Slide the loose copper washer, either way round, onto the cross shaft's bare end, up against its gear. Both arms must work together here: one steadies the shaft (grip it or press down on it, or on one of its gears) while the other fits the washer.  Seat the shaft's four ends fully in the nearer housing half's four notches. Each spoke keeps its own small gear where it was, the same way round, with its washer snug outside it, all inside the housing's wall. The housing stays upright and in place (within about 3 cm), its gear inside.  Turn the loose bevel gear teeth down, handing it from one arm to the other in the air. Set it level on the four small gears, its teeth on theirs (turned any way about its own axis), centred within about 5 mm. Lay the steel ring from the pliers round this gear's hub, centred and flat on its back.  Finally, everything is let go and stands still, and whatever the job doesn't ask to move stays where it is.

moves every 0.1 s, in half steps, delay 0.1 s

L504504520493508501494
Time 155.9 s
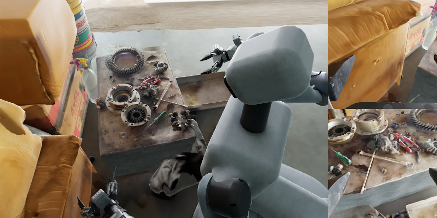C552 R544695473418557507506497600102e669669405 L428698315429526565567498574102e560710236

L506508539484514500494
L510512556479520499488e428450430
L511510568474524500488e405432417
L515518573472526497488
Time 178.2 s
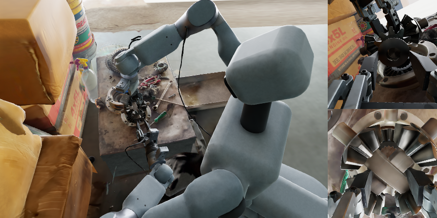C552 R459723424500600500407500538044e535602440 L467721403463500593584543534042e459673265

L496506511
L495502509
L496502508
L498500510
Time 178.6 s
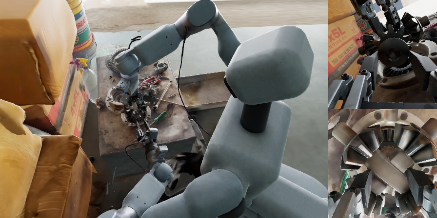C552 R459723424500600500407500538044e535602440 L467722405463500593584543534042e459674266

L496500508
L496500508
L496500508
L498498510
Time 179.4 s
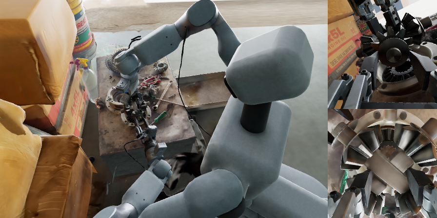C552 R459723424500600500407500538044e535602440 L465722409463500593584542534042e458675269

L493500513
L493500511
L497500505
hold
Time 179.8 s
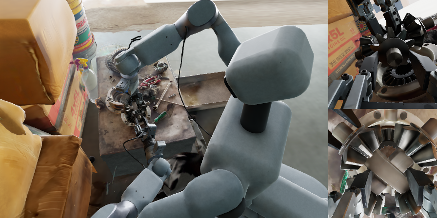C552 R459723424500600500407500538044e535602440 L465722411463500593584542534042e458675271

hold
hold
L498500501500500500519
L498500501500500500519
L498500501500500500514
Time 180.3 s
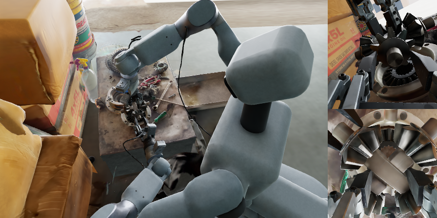C552 R459723424500600500407500538044e535602440 L464722411463500593584543534052e458675271

hold
hold
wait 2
L505500491
L508500481
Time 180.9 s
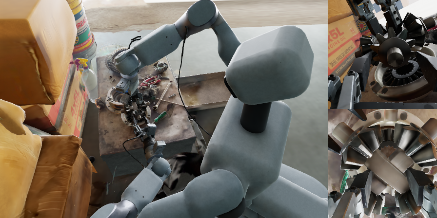C552 R459723424500600500407500538044e535602440 L464722411463500593584543534060e458675271

L511502476
L514502476
R500502500500490500490e494492487 L514502476501502502516
R500506503500480500490e493492488 L514502476501502504516
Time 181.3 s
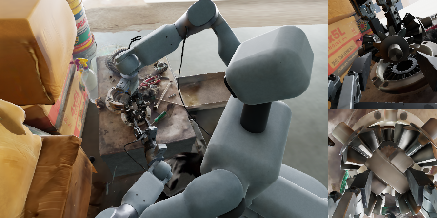C552 R459723424500600500407500536044e535602440 L466722406463499593584543534063e459674268

R501510507502472499490 L510504474502504512511
R500512510502466499490 L511502476504506517500
R499514506500466500490 L500498477504506520500
R499514506500466500490 L496492483503508523500e508498475
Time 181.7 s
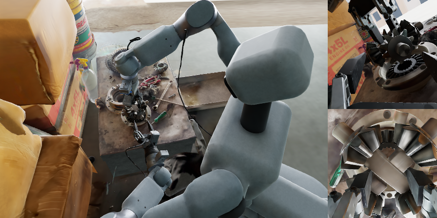C552 R459725424500600499401500514044e534602439 L468721402467493594580551532076e460674264

R501516507500466500490e500520516 L489486486503506523500e507496477
R501516507500466500490e499524518 L487486490502504519500
R500514503498468501490 L491486495501504514500
R497512500500466500490 L491486495503504513500
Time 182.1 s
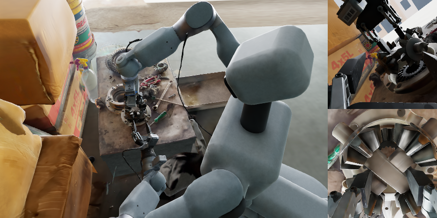C552 R459728425500600499401500488044e534605441 L467717400473486595573561529076e461672261

R497516503500472500490 L493488495502504512500
R500522503500480500490e497522513 L491492495502502512500
R498524504500490500490e497526515 L493490495503504510500
R501526502 L493490495503504510500
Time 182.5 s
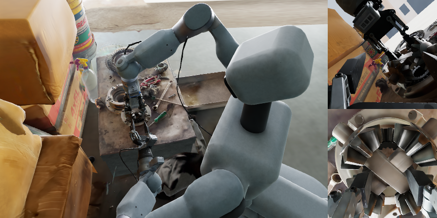C552 R459731425500600500405500470044e533607442 L466715399477482596569567529076e460671260

R500524500 L492488496502502512500
R498522504 L492490496502502512500
R498518504 L491490495502504512500
R498516504 L491490495502504512500
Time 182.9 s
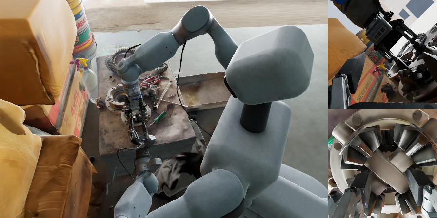C552 R459735424500600499405500469044e532610443 L465712399482479596564572528076e460669259

R500514503e500520513 L492488496502502512500
R501516504e501522514 L493490495502502512500e506500488
R501510502500502500514 L493488495502504512500e506500488
R498504501500500500509 L491490495502504509500
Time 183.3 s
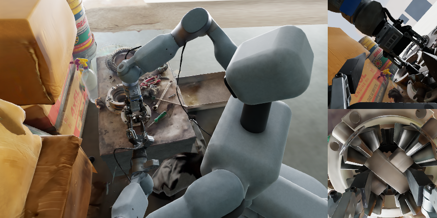C552 R459737425500600499405500469044e532613444 L463709398486476596559576527076e460668258

R500504500500500500507 L492490496503504510500
R508514504 L492488496502502512500
R510514502 L492488496502502512500
R510514502 L492486496502504512500
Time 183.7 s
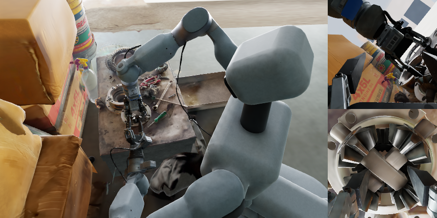C552 R457736424499600499405499469052e532613444 L462707398491474596554580527076e461667257

R508504504e506512511 L489488496502504512500
R507492502e509506511 L492488496502502512500
R505482496 L492488496503502510500
R503482497 L492488496502502509500
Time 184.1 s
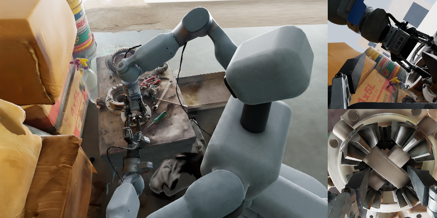C552 R458735425499600500405499470052e533613446 L461705397495472596548584527076e460665257

R506486498 L493492498501502507500
R505488496 L499496498
R505488496
R505488496
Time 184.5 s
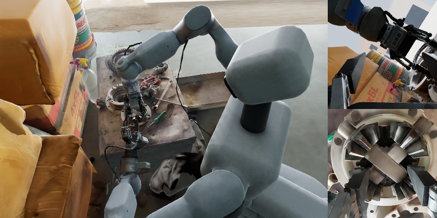C552 R458731425499600500405499470052e534612446 L460703397497471596545585527076e460665257

R505490496
R506492495
R506492495
R505492496
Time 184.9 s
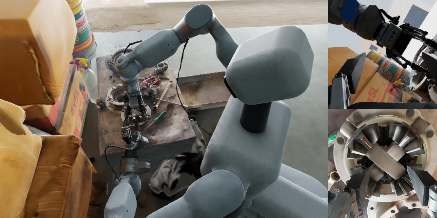C552 R458729425499600500405499470052e535611446 L460703397498471596545585527076e460665257

R505492496e506504508
R506492498e506506508
R506498498
R506498498
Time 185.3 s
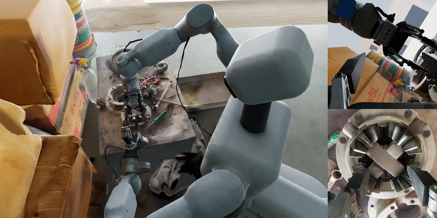C552 R458727425499600500405499470052e536611446 L460703397498471596545585527076e460665257

R506494498
R505492496
R505492496
R505492496
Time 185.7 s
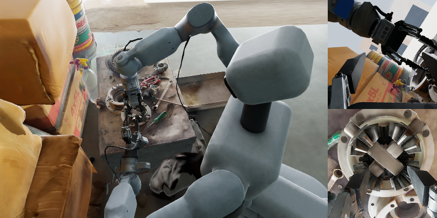C552 R458726425499600500405499470052e536610446 L460703397498471596545585527076e460665256

R505496496
R505500496
R506502498
R506502498
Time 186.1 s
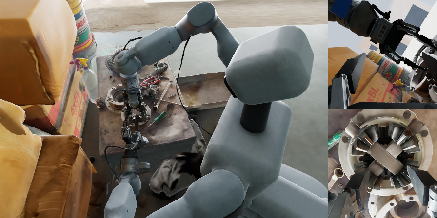C552 R458725425499600500405499470052e536610446 L460703397498471596545585527076e460665256

R503502497
hold
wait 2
R497500528498506501500e509504511
R493498606496520508500e536514535
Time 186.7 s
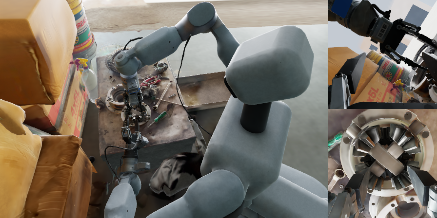C552 R458725425500600499405499470052e538610448 L460703397498471596545585527076e460665256

R502500712497540515500e573526565
R535506801499554518500e603538579
R533506697500536510500e565526548
R571514712502540509500e574530543
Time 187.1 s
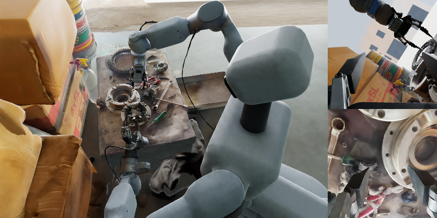C552 R462725466490599498401490495052e552615459 L460703397498471596545585527076e460665256

R627522768503550513500e605542554
R615522718505542506500e584532540
R622524666504532505500e569528524
R632520661503530507500e574528522
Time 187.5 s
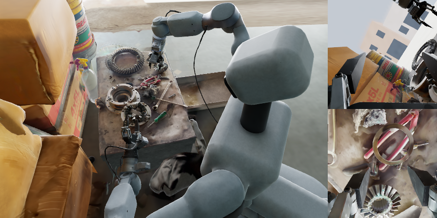C552 R482729508484599503404484522052e568622467 L460703397498471596545585527076e460665256

R646526655504534502500e570528520
R556510560503514500500e525512505
R500496510
R496496501
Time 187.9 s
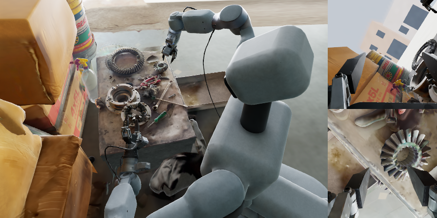C552 R501733529483598507409481536052e578626470 L460703397498471596545585527076e460665256

hold
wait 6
R498510501500498500500
R498518504500496500500
R499524506
